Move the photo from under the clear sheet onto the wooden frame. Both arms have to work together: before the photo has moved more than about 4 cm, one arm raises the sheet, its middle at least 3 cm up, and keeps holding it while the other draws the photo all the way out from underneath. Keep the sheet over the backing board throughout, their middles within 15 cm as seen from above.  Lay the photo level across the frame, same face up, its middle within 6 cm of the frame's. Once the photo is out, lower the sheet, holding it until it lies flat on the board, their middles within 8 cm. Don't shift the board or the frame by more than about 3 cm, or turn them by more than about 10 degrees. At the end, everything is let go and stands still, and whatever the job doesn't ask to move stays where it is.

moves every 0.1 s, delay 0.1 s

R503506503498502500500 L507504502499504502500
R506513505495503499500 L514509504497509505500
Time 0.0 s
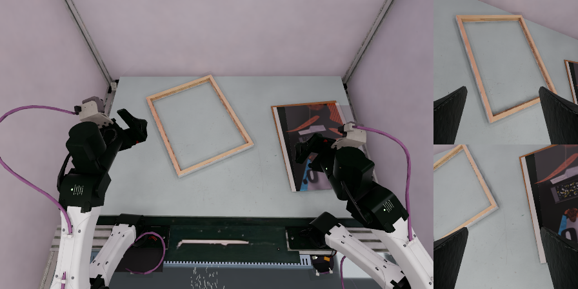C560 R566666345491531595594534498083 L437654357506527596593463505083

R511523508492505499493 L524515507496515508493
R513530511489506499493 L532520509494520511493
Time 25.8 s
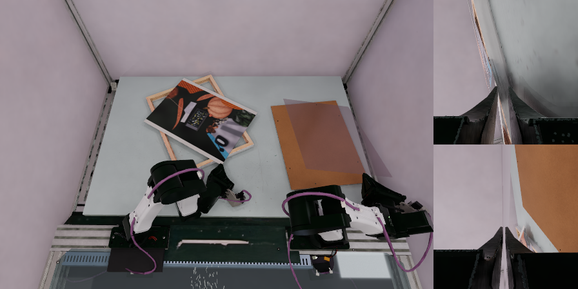C560 R622707337524526593483596477002 L502735360551530580480595477012

R508538502493499484499 L499486488501501496500
R510539501491499485499 L501484486501501495500
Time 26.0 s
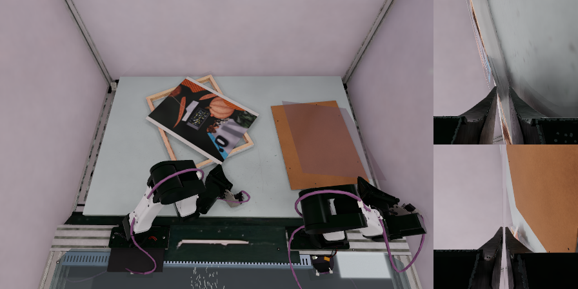C560 R621713337523526594485596477002 L500736359550531581479595477012

R511536500490500487499 L504484487501502494500
R512542499487501490499 L506474490501502493508
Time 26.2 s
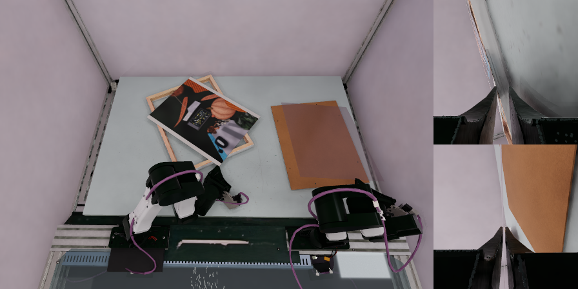C560 R622719337522528594488596474002 L498736357549533581476594476012

R512546498486502490499 L510462494502502491508
R512539498486502491499 L512460496503502490506
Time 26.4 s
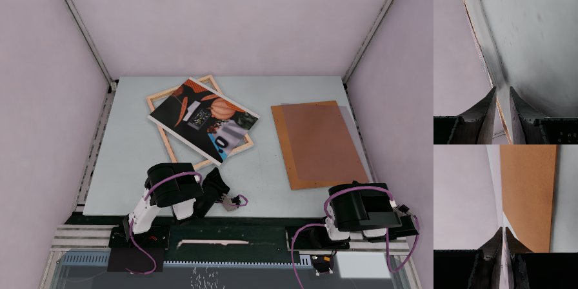C560 R622722337522530593490595472002 L497735356549534581475594475017

R511533498488503492499 L514456498503502490521
R512522498489503491499 L512461497502502492520
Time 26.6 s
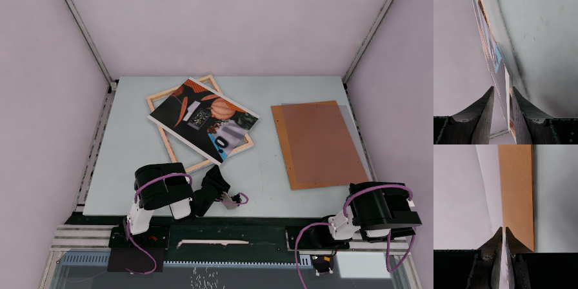C560 R622729337522534592490594468003 L498729356549531581478595477025

R512519498490503492499 L511462498501502494514
R510519497491503495499 L512462498501503492500
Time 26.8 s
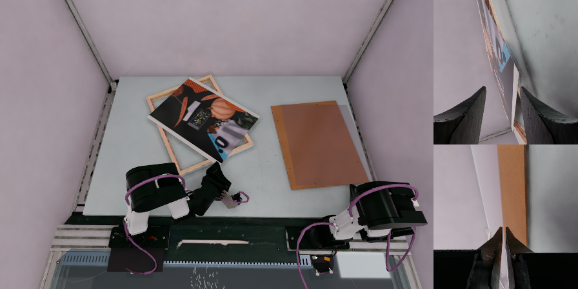C560 R623730337522534591493594466003 L498726356549532581478595477039

R509518497491503496499 L512467498501503493500
R508517497492503497499 L513473498501503493500
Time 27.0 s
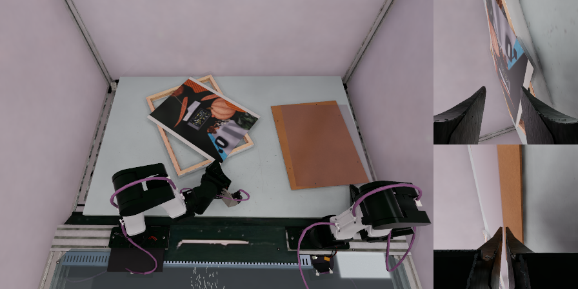C560 R623732337522535591494593465003 L498722356549531581478595477039

R508515497492503496499 L514474499501503493500
R508513497492503497499 L515474499501503492500
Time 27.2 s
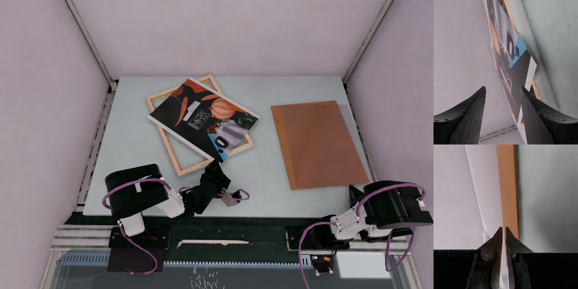C560 R623733337523536591494593464003 L497722356548533581476594476039

R508515497492503497499 L517474500502503490500
R508517497492503497498 L518474500503503489500
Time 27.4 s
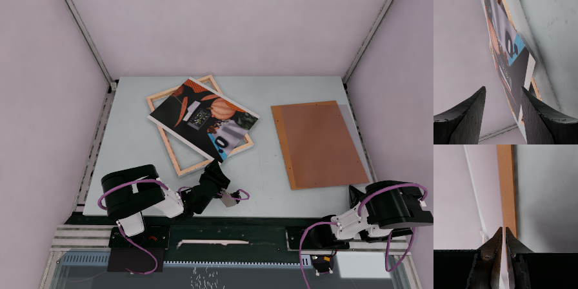C560 R624733337523536590495593464003 L496721356548534581474593475039

R507519496491503498499 L519475501503503489500
R508518497491503497498 L519475501503503488500
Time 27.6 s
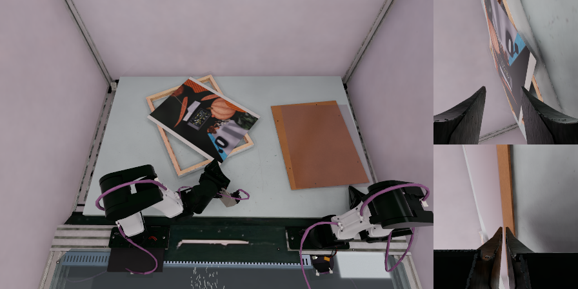C560 R623735337522537590494593463003 L496721356548534581474593475039

R508514497492503497498 L519475501503503488500
R508512497493503497498 L517477500503503489500
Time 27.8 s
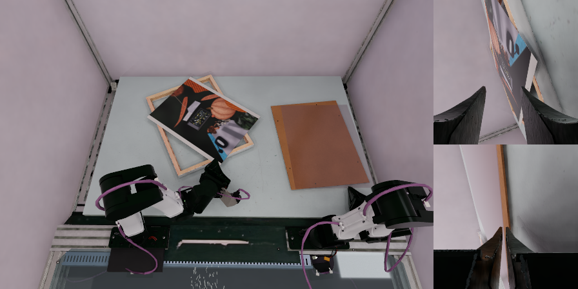C560 R623735337523538590494593463003 L497720356548534581475594476039

R507510497493503497498 L514481499502503490500
R507510497493503497498 L509487498501502493500
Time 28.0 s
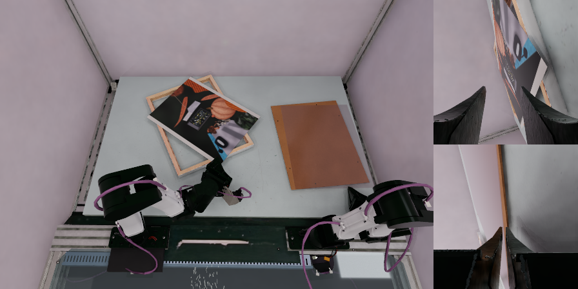C560 R624736337523538590494592462003 L500717356550530581480595478039

R507509497493503497498 L505493499500501496500
R507509497493503498498 L502498499
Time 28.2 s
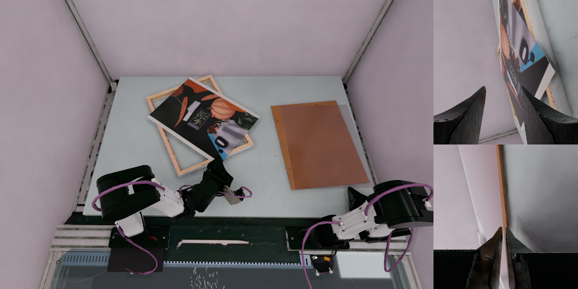C560 R624736337523538589495592462003 L501715356552528581483596478039

R507509497494503498498
R506507498495503498498
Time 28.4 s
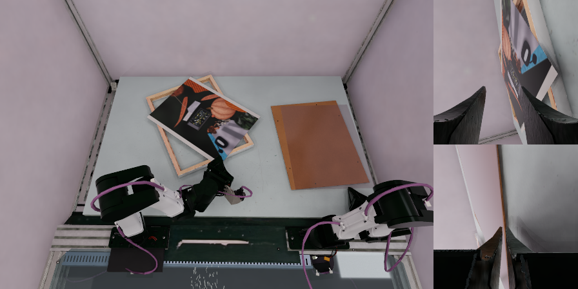C560 R624737337524540589495592460003 L501715356552527581484596478039

R505505498496502499498
R504503499
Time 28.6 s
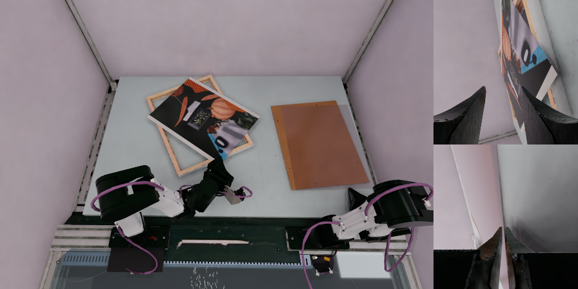C560 R625738337525542587495590458003 L501715356552527581484596478039

R502501499
hold
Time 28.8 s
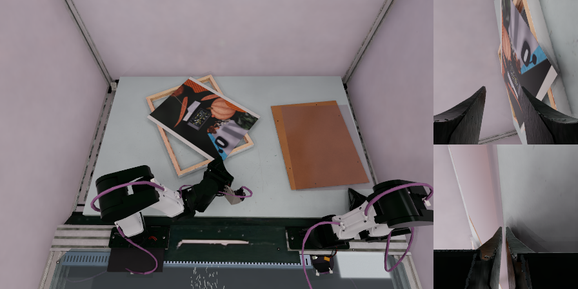C560 R625738337525543587495590457003 L501715356552527581484596478039

hold
hold
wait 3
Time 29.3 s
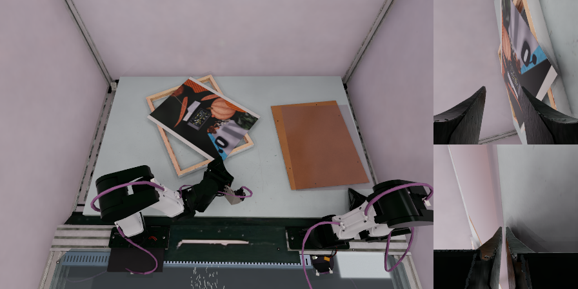C560 R625738336525543587495590457003 L501715356552527581484596478039

R501499500500500500514
R501499500501500500507
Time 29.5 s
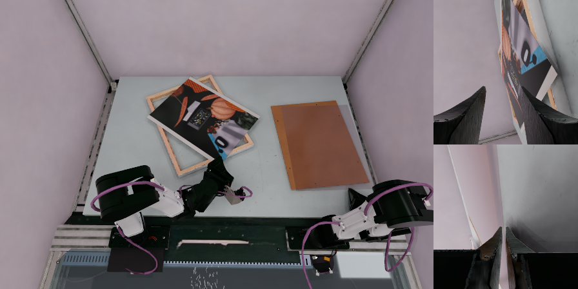C560 R625738336525543587495590457003 L501715356552527581484596478039

R501499500501500500506
R500502499
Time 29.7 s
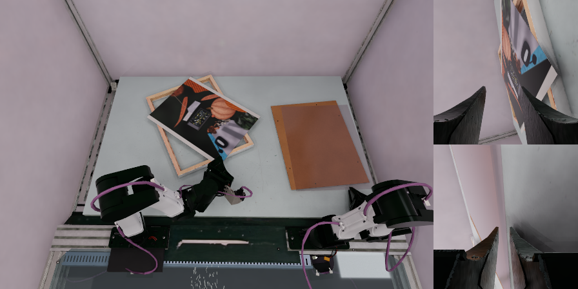C560 R625738337525542587495590457010 L501715356552527581484596478039

hold
hold
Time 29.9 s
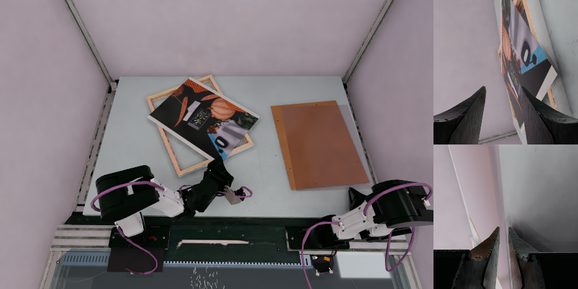C560 R625738337525543587495590457009 L501715356552527581484596478039

hold
R499498494
R499495488
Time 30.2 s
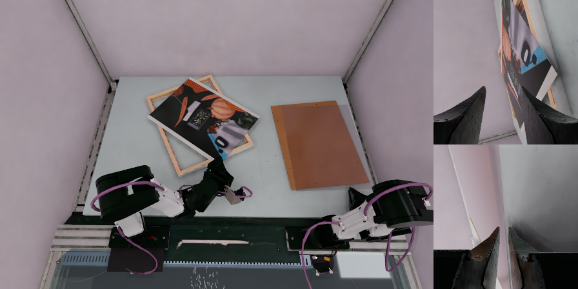C560 R625738337525542587495590457009 L501715356552527581484596478039

R499495483500500500505
R497494481500499499506
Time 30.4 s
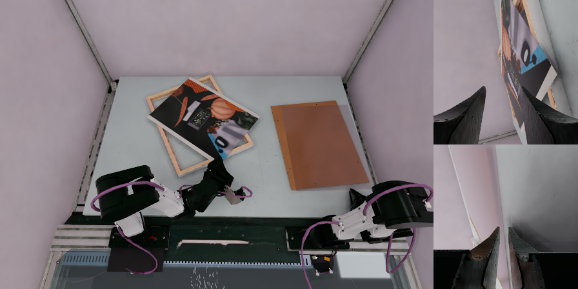C560 R626738334527543586494590457009 L501715356552527581484596478039

R493484488501497500511
R490474494502496501508
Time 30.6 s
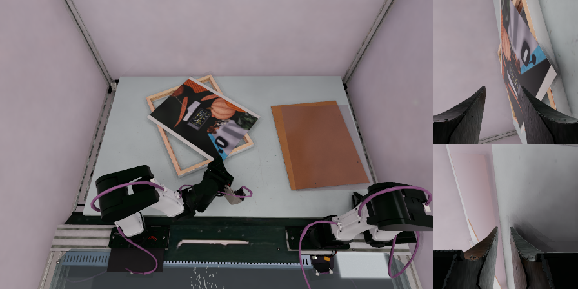C560 R628737331529544585495589456014 L501715356552527581484596478039

R488454502502495501525
R488438507503496502520
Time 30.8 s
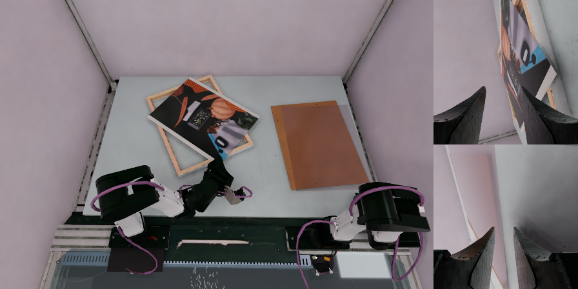C560 R628733329530545584497589454026 L501715356552528581484596478039

R488450508504497504514
R485471508505497508500
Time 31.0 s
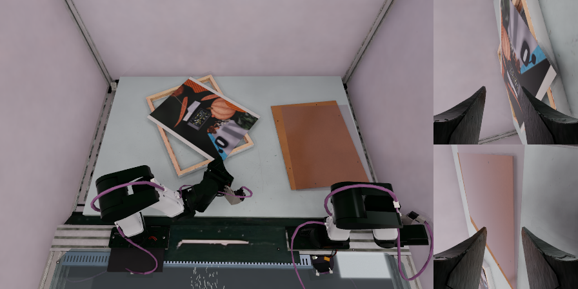C560 R630722329533543584505588453040 L501715356552528581484596478039

R482493507505498513500
R484500506505498513500
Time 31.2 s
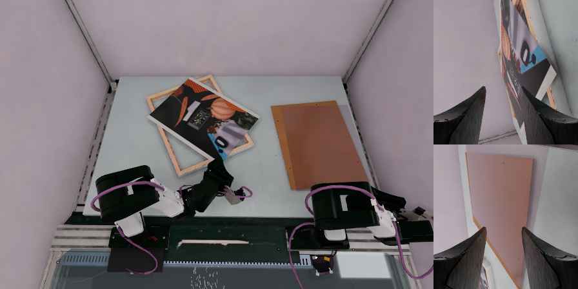C560 R628721330530545584501588453040 L501715356552528581484596478039

R489495505505498507500
R493492505505498504500
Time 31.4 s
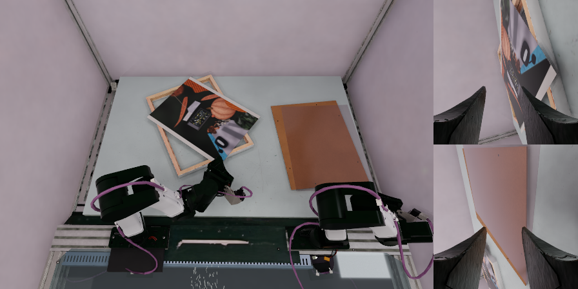C560 R626722330528546584496588453040 L501715356552528581484596478039

R494492505505498502500
R496492505504498501500
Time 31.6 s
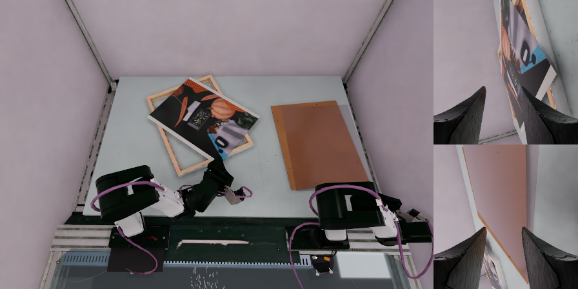C560 R626722330527546585494589454040 L501715356552528581484596478039

R498493504504498499500
R499495502503499499500
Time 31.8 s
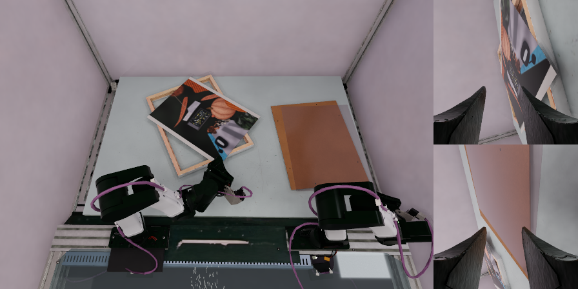C560 R625721331526545585494589455040 L501715356552528581484596478039

R500497501
hold
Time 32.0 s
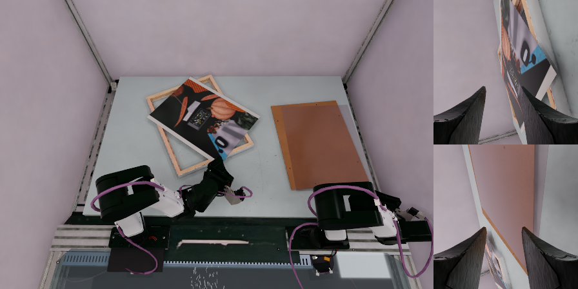C560 R625720331526543586495590457040 L501715356552528581484596478039

hold
R502500499
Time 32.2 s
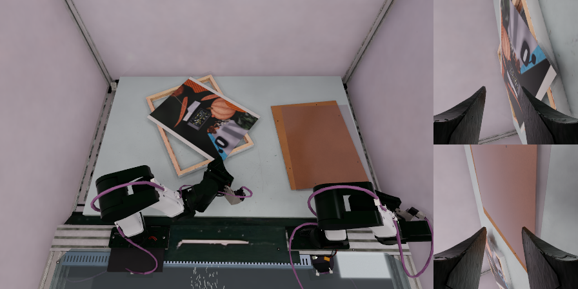C560 R625720331525543587494590457040 L501715356552528581484596478039

R502501499
R502501499
R502501499
hold
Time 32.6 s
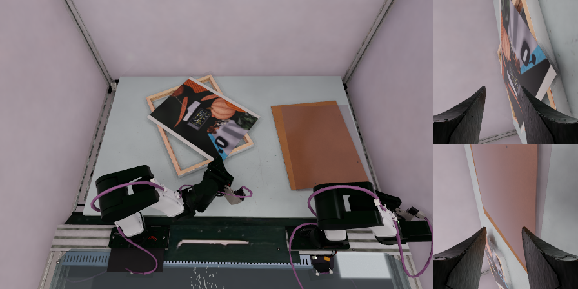C560 R625720331526542587495590457040 L501715356552528581484596478039

hold
hold
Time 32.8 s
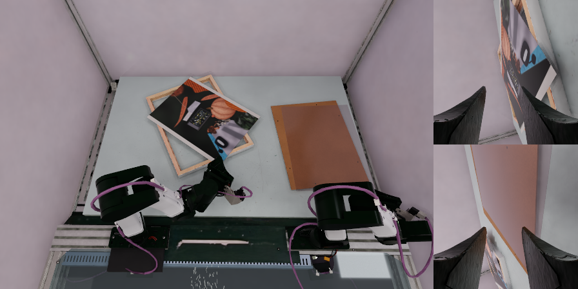C560 R625720331526542587495590457040 L501715356552528581484596478039

hold
hold
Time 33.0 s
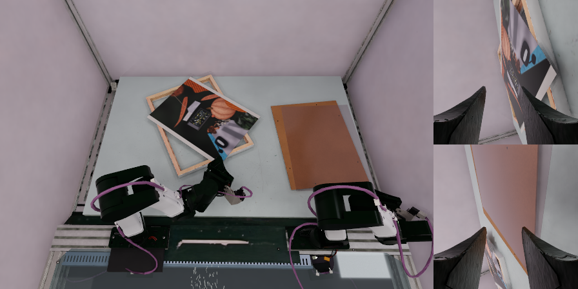C560 R625720331526542587495590457040 L501715356552528581484596478039

hold
hold
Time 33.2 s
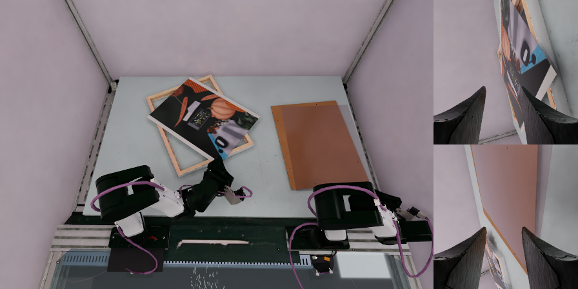C560 R625720331526542587496590457040 L501715356552528581484596478039

hold
hold
